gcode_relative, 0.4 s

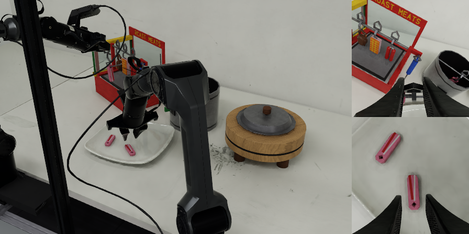R 268 67 75, 24 35 -90, 80 -60 -2, 27. L 380 230 279, 86 -18 -48, -2 -95 32, 21. Camera -546 -541 711, 76 42 -50, 49 -87 0

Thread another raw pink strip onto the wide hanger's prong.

T1 G91 G1 X-0.8 Y-0.9 Z-6.7 A-0.3 B-0.3 C0.5 S26.1
T2 G91 G1 X0.0 Y0.0 Z0.0 A0.0 B0.0 C0.0 S0.0
